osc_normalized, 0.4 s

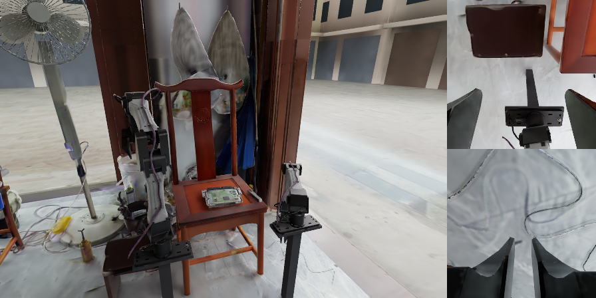R 295 -422 74, 18 -3 -98, -31 -95 -3, 18. L 270 323 733, 46 -1 -89, 0 -100 1, 87. Camera -738 280 1094, 90 -28 -34, -30 -95 0

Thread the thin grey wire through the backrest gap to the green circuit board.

[0.174, -0.011, -0.005, 0.007, 0.018, -0.448, 0.58, 0.000, 0.000, 0.000, 0.000, 0.000, 0.000, -1.00]
